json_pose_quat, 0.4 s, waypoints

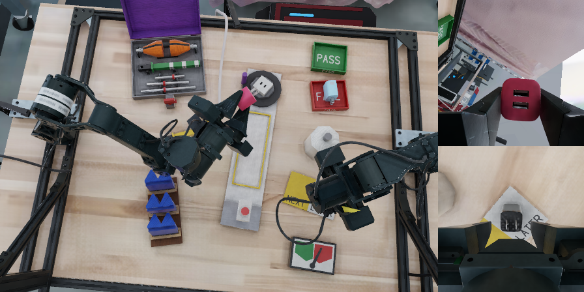R -105 -246 62, 0 0 -100, -91 -43 0, 51. L 49 -3 220, 85 -51 8, 25 53 81, 32. Camera -258 27 964, 26 2 -97, 8 -100 0
{"right": {"position": [-0.105, -0.246, 0.062], "rotation": [0.001, -0.844, 0.536, 0.000], "gripper": 0.051}, "left": {"position": [0.049, -0.003, 0.220], "rotation": [0.719, 0.460, 0.499, 0.149], "gripper": 0.032}}

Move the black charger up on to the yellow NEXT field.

{"right": {"position": [-0.106, -0.246, 0.031]}, "left": {"rotation": [0.719, 0.459, 0.500, 0.148], "gripper": 0.022}}
